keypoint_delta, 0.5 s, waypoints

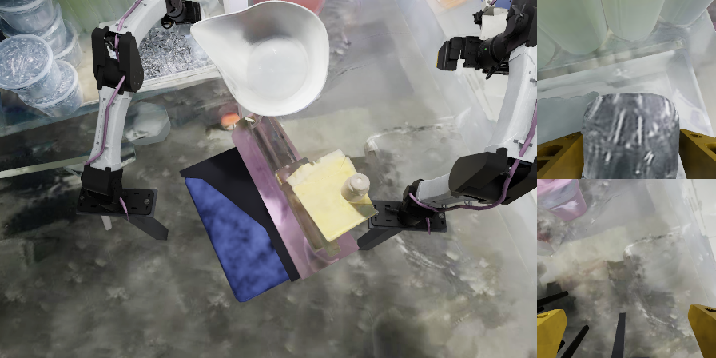R 453 665 520, 3 89 45, 100 0 -6, 94. L -263 921 886, 0 85 53, 100 -4 6, 68. Camera 969, 1 94 34, 100 -1 0

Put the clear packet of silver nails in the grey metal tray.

L497502508459496505541494509
